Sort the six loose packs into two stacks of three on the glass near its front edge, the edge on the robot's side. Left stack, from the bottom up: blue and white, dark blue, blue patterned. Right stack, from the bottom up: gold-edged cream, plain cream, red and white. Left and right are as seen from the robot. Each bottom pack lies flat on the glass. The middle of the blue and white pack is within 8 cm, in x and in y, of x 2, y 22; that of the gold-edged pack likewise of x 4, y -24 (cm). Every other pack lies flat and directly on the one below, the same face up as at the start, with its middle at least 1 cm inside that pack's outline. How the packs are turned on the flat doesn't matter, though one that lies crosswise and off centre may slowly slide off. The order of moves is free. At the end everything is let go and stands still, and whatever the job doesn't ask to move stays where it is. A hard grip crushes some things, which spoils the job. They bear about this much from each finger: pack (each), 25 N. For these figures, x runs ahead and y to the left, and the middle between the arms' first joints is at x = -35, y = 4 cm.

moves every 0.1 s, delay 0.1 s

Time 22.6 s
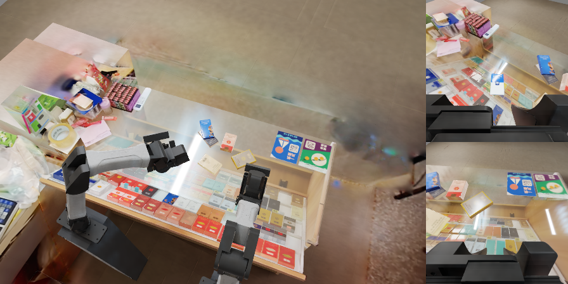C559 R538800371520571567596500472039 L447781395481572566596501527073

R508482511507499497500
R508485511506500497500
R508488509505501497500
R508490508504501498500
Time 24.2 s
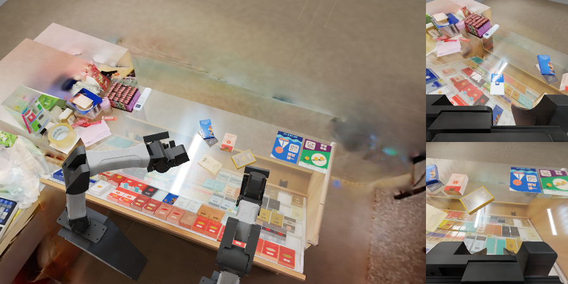C559 R539803371518572567597500474039 L447781395481572566596501527073

R505488506503501498500
R503489506503500499500
R502491504
R501493502
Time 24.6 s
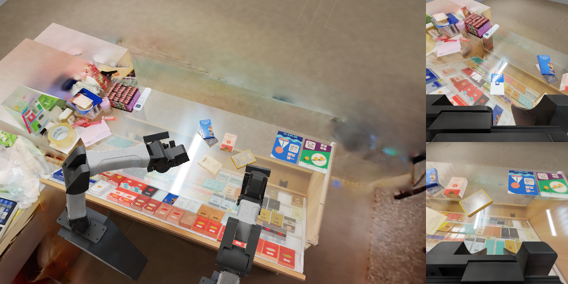C559 R540801373519571568596500474039 L447781395481572566596501527073

R500496500
R500496500
R499498500
hold
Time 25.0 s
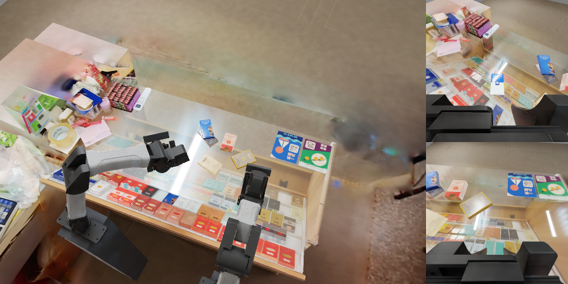C559 R540800373519570569596500474039 L447781395481572566596501527073

hold
hold
R502479506505501498535
R504457512510503496535
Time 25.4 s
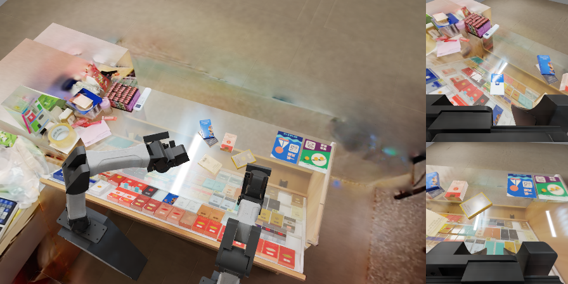C559 R540800373519570569596499474051 L447781395481572566596501527073

R508451525511508496523
R512454537510512498500
R512475542505517501500
R508498539498520505500
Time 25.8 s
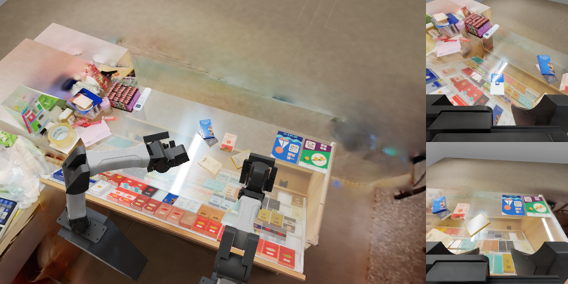C559 R544782383528557577595498467075 L447781395481572566596501527073

R503522534492523509500
R500532530489525511500
R497531527489527511500
R494528526490529511500
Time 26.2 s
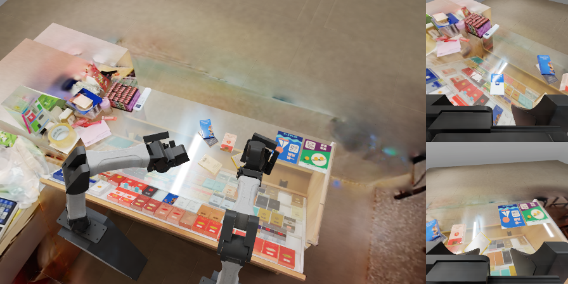C559 R546779400540559570585504448074 L447781395481572566596501527073

R490526522491530511500
R486527517492531511500
R482531508491531511500
R479534503490531511500
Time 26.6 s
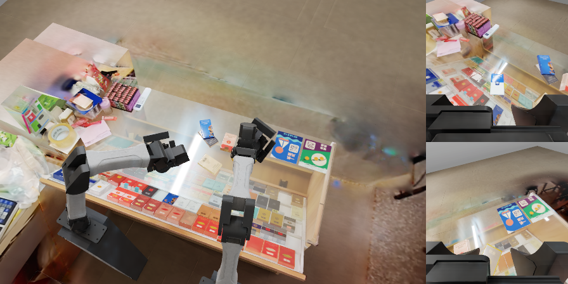C559 R543778412551563559569511428074 L447781395481572566596501527073

R478539496489529510500
R479542490489526508500
R483544484489522507500
R489540483489517505500
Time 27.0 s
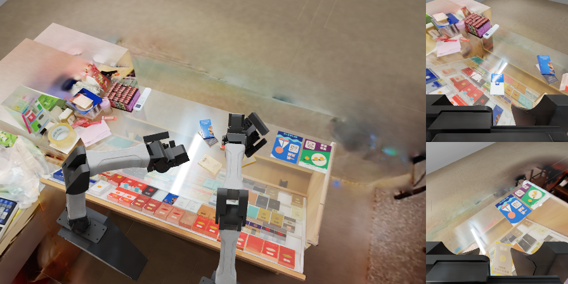C559 R537780416557568546552514416074 L447781395481572566596501527073

R494537485490512503500
R498534488491508501500
R498533490492505500500
R497532493493503500500
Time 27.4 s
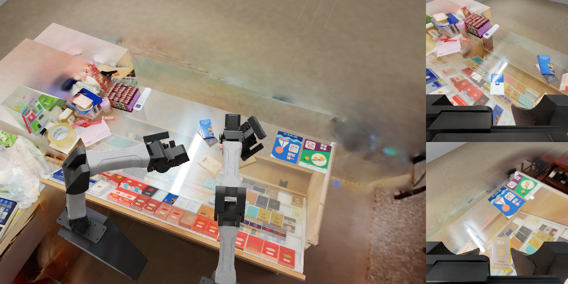C559 R535786413559573536542511410074 L447781395481572566596501527073

R497532494493502500500
R496533495493502500500
R496533495493502500500
R496531495493502500500
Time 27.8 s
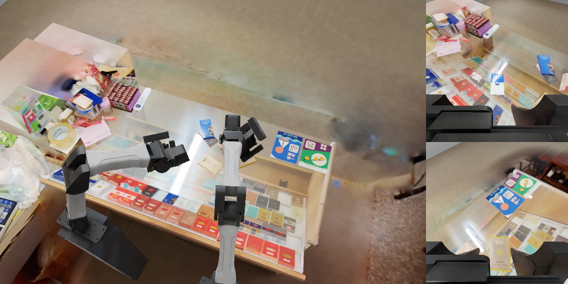C559 R535787412559573534541510409074 L447781395481572566596501527073

R496526496494502500500
R496522497496501500500
R496520497496501500500
R496520497496501499500
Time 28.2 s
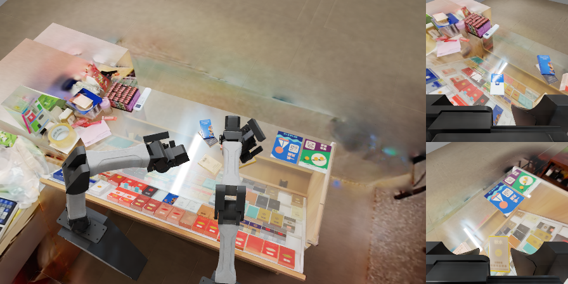C559 R535790412559574533540508409074 L447781395481572566596501527073

R497520497496501499500
R497517497497501500500
R499510497
R501502498
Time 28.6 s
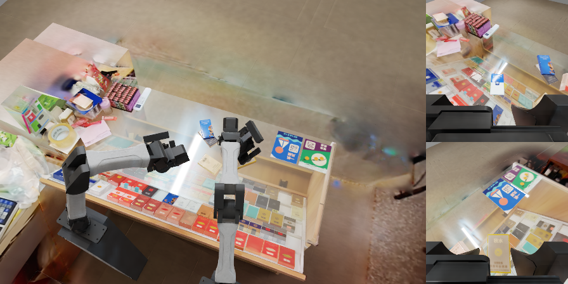C559 R534794412559575530540505408074 L447781395481572566596501527073

R502500499
R502498499
R502499499
R501498500
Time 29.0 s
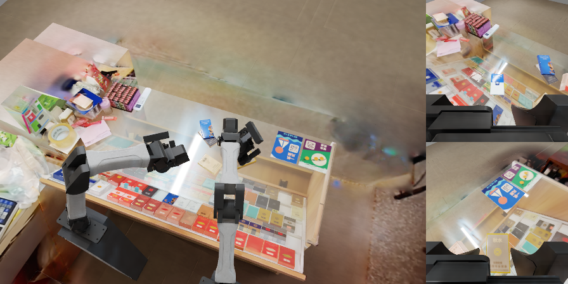C559 R534796411559575529540504408074 L447781395481572566596501527073

R500496501
R500495502
R500495502
R500495502
R500495502
R501501501500500500500
R502506500499500500500
R501513499497500500500
R500520498496500500500
R500525497495500500500
R500529496494500500500
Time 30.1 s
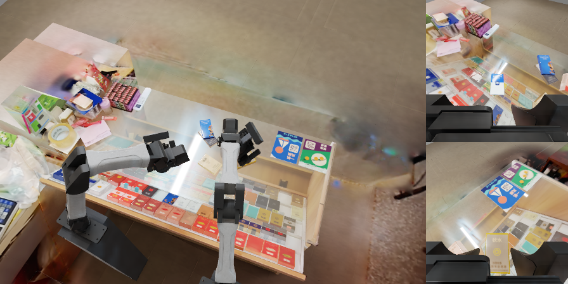C559 R534796411559575529540504408074 L447781395481572566596501527073

R500527496494500500500
R500523496494500500500
R500518497496500500500
R500513498497500500500
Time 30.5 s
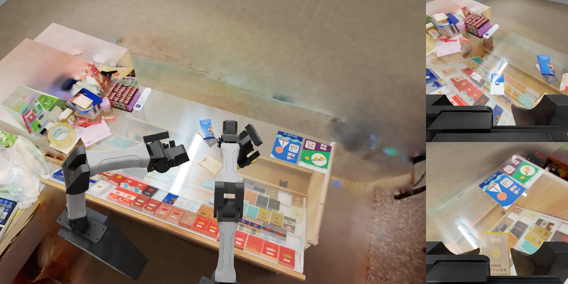C559 R534801410559576526540501408074 L447781395481572566596501527073

R500511498497500500495
R500510498497500500495
R500510498497500500490
R500509498497500500490
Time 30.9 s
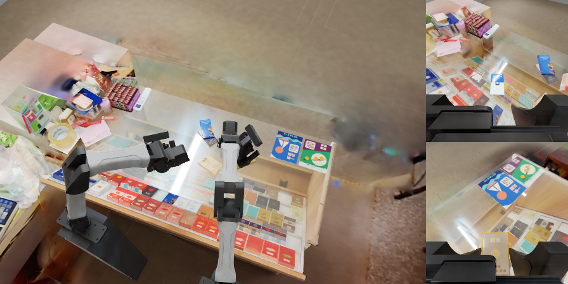C559 R534802410559576526540500408066 L447781395481572566596501527073

R500506498498500500495
R500505498498500500493
R500505497498500500495
R500505497498500500495
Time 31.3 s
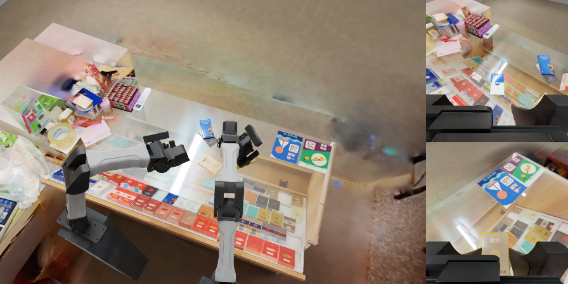C559 R534803410559576525539500408061 L447781395481572566596501527073

R500482501503499500505
R500459504508499500500
R505439504512495499500
R508420504516491498500
R508423506516491498500
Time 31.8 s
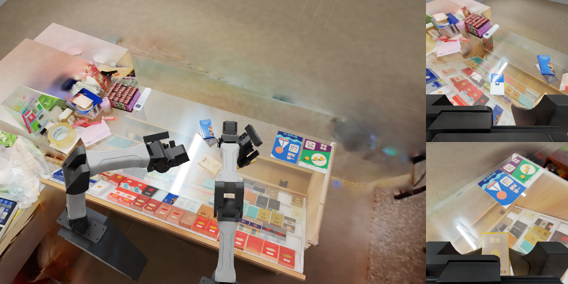C559 R534800409559576526541499409061 L447781395481572566596501527073

R514432507516485498500
R518451504512479497500
R518472490506473496500
R518479487505470495500
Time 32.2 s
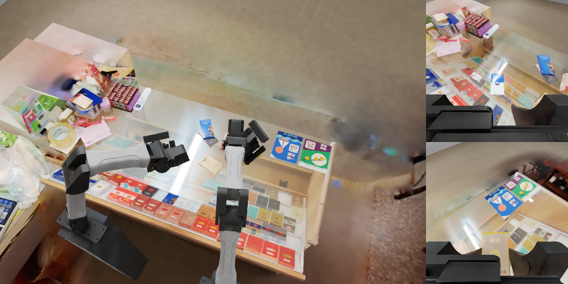C559 R540788406556573539554504416061 L447781395481572566596501527073

R513476484507468494500
R509468485511466493500
R503463484513466492500
R501462483514466492500
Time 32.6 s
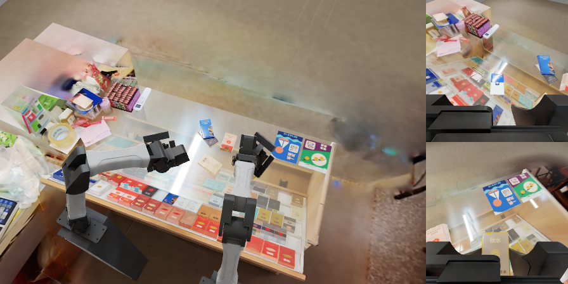C559 R544792392545575549574500433061 L447781395481572566596501527073

R497466481514468492500
R494472478513469493500
R491480476510472494500
R489486477509474495500
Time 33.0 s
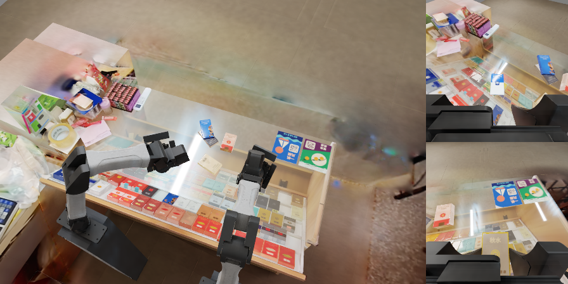C559 R544791382534572560587499451061 L447781395481572566596501527073

R491483490509480496500
R492490495507484497500
R494493499506487498500
R495497496505489498500
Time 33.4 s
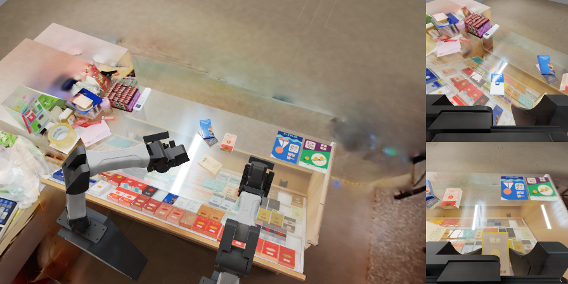C559 R541795375524573564594499467061 L447781395481572566596501527073

R496494497504492498500
R498494500504494499500
R499493504505495499500
R499496504504496499500
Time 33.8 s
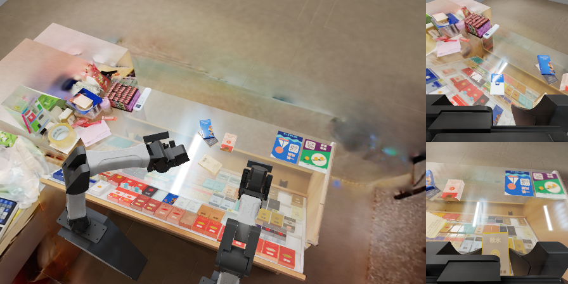C559 R541798372521575563596498470061 L447781395481572566596501527073

R499499503503497500500
R499502502502497500500
R498501502502497500500
R499500502502497500500
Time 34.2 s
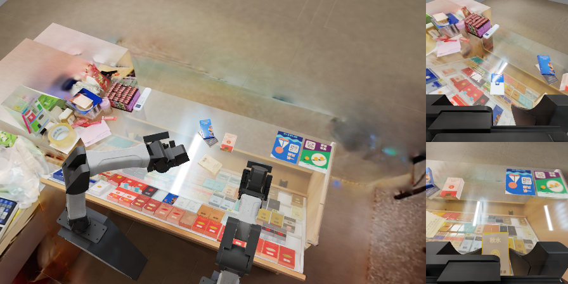C559 R541800372520576562596498471061 L447781395481572566596501527073

R499500502502497500500
R499500502502497500500
R499497502503497500500
R499494503504497500500
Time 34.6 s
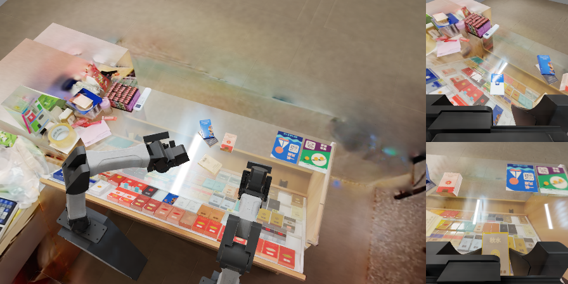C559 R540802372520577561596498471061 L447781395481572566596501527073

R499492504505498500500
R499492504505498499500
R499492503504498499500
R499492503504498499500
R499492503504498500500
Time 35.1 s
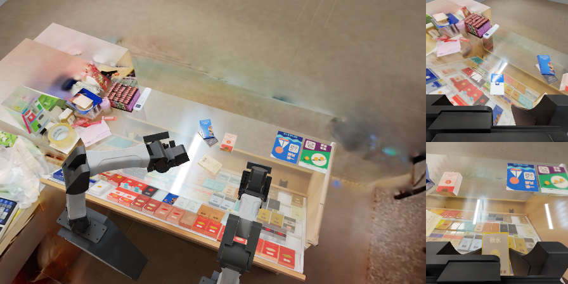C559 R540802372519577561596499472061 L447781395481572566596501527073

R500491504504498499500
R501491503504499499500
R501491503503499499500
R501492502
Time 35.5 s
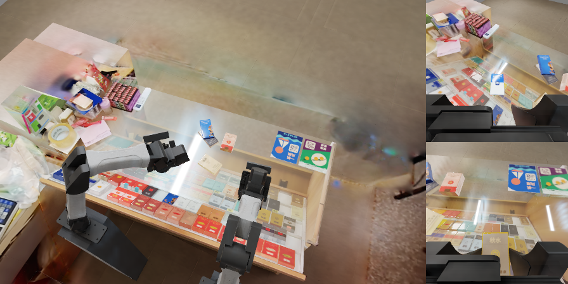C559 R540801372518575563596499473061 L447781395481572566596501527073

R501496501
hold
hold
hold
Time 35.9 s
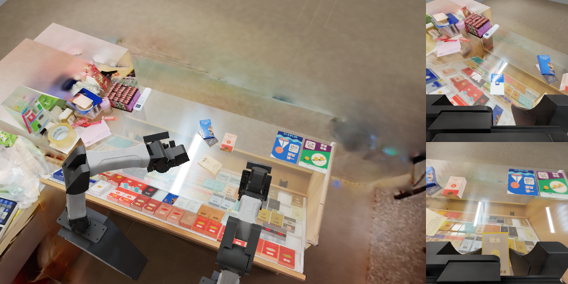C559 R540800373518574564596499474061 L447781395481572566596501527073

R500504499498500501500
R500508498
R499509498
R499510498497500501500
R499510498497500501514
R499510498497500501514
R499510498497500501511
R499510498497500501500
R499509498497500501500
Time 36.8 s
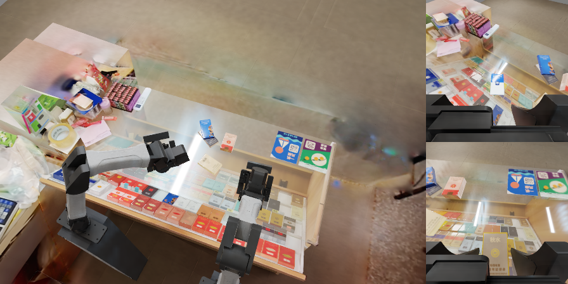C559 R540801372518575564596499473074 L447781395481572566596501527073

R499507498
R499504499
hold
R501479504505500498500
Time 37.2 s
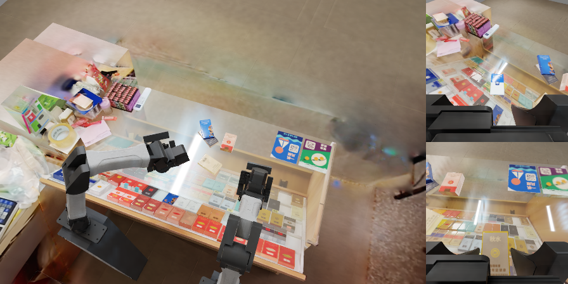C559 R540803372518576563596499474074 L447781395481572566596501527073

R502457509511500496500
R496445520514494495500
R489436531516488494500
R482448539513482495500
R474464539509477496500
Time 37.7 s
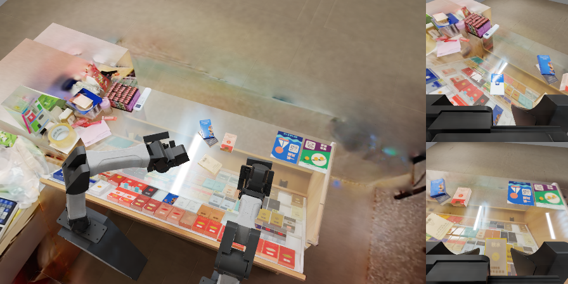C559 R540791378517568571598498478074 L447781395481572566596501527073

R467481535504475497500
R465497530499474498500
R462506526496473498500
R461506524496473498500
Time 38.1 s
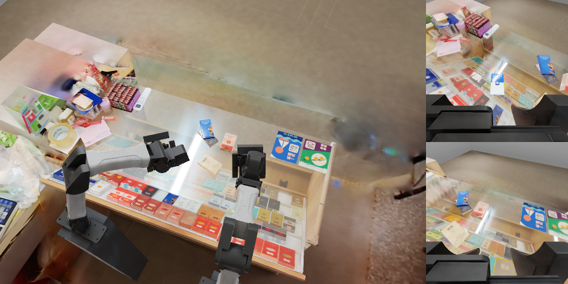C559 R531784392500563578600495504074 L447781395481572566596501527073

R460502523498472497500
R459499523499472497500
R458499520499471497500
R458501518499471497500
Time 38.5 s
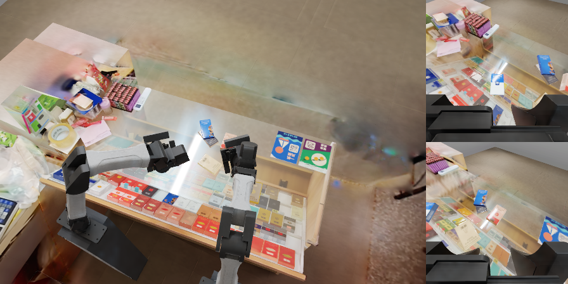C559 R521785399483564575596493527074 L447781395481572566596501527073

R457502514499471497500
R457503511499472497500
R456504507498472497500
R457505505499472498500
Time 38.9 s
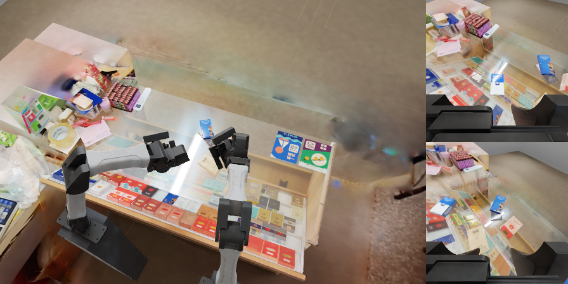C559 R510785406465565568585490552074 L447781395481572566596501527073

R468504501498479499500
R473508498498482499500
R477510496497484499500
R478511497497485499500
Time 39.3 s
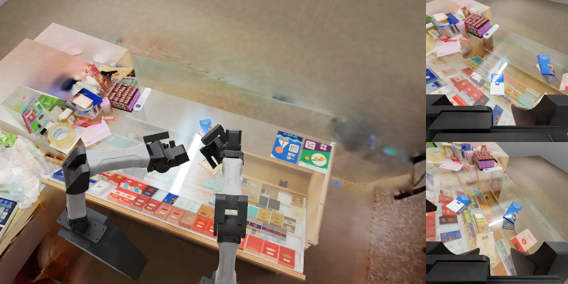C559 R500787407453565559572489569074 L447781395481572566596501527073

R479509498497487499500
R484509496497491500500
R489508496498494500500
R494509496498496500500
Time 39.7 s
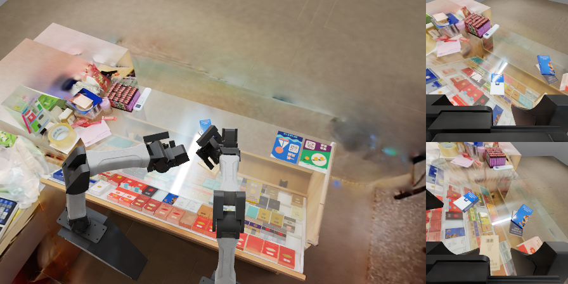C559 R496790407447567552563491577074 L447781395481572566596501527073

R495510498497497500500
R495512497497498501500
R495512497496498501500
R495507498
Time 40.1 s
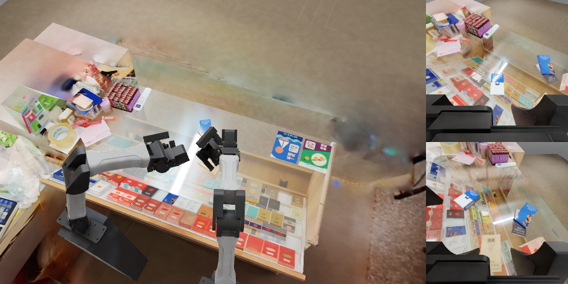C559 R495793407447569550562492578074 L447781395481572566596501527073

R496504498
R496501499
R496498500
R496498501
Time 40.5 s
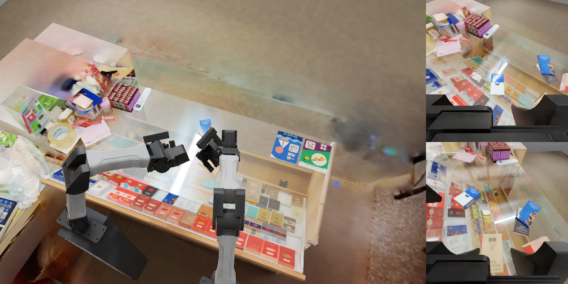C559 R495795406446569548562494578074 L447781395481572566596501527073

R496498501
R496499501
R497500500
R497501499
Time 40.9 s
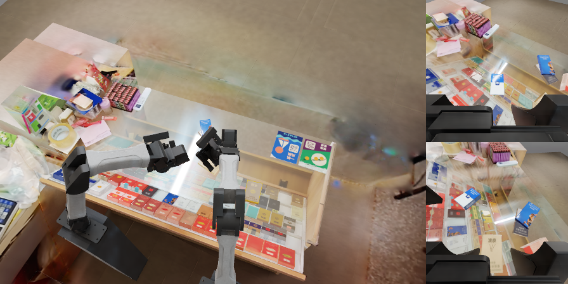C559 R495794407446569548562494579074 L447781395481572566596501527073

hold
hold
hold
hold
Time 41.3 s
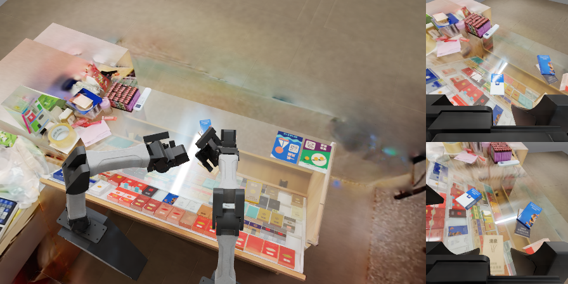C559 R494794406445569547561494579074 L447781395481572566596501527073

R500505499499501500500
R499511498498501500500
R499518497496501500500
R499523496495501500500
R500524496495501500500
R500520496496501500500
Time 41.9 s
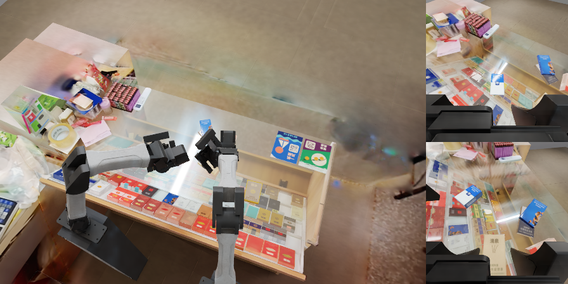C559 R494799405445571545561497579074 L447781395481572566596501527073

R500513497
R501508498
R501506498
R501506498
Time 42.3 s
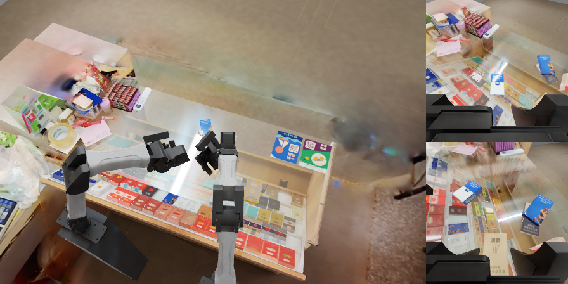C559 R494802405445571543561499579074 L447781395481572566596501527073

R501506498499501500495
R501506498499501500495
R501506498499501500490
R501506498499501500490
R501505498499501500495
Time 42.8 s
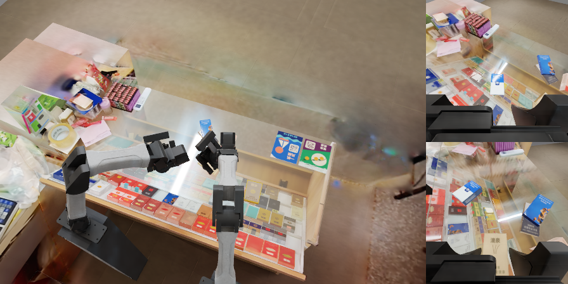C559 R494802405445571543561499579060 L447781395481572566596501527073

R500504498499501500493
R501504497498501500490
R501504497498501499492
R501504497
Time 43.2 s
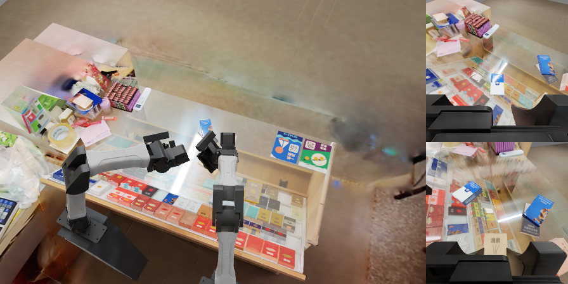C559 R493802405445571544561499579050 L447781395481572566596501527073

R501504497
R502504497
R502482501503501499505
R503459504508501499500
R512442504512507499500
R521425505515513499500
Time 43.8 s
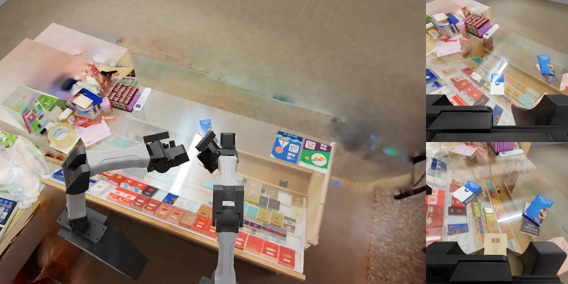C559 R494802404445571544562499579050 L447781395481572566596501527073

R518427509516511500500
R527434513517516500500
R536448511515520501500
R543464501510525502500
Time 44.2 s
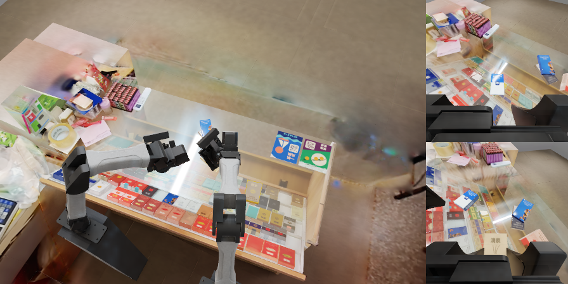C559 R498790403452569555570493571050 L447781395481572566596501527073

R546469498508528503500
R546467498510528502500
R544464498511528502500
R543462497513528502500
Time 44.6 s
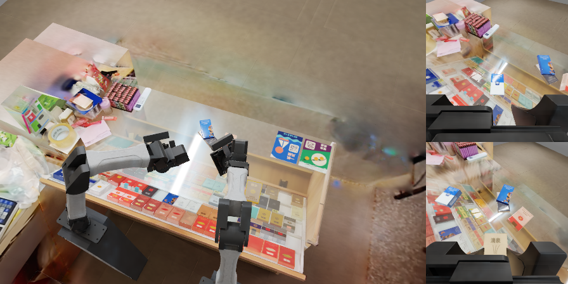C559 R511792397467570563587496549050 L447781395481572566596502527073

R543462495513528502500
R543463492513528501500
R542464490513528501500
R540465487513528501500
